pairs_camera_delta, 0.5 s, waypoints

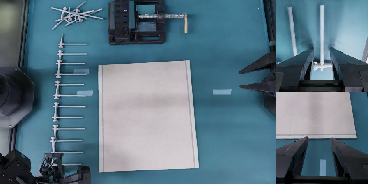R 268 -32 599, -80 13 58, 1 -98 22, 30. L -235 261 739, 1 20 98, 1 98 -20, 20. Camera 784, -3 -22 -97

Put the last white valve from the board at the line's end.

R: position x=+0 y=+0 z=+0 rotation rx=+0.0 ry=+0.1 rz=+0.1 grip=-1 | L: position x=-10 y=-38 z=-75 rotation rx=+0.1 ry=+0.2 rz=+0.1 grip=+10
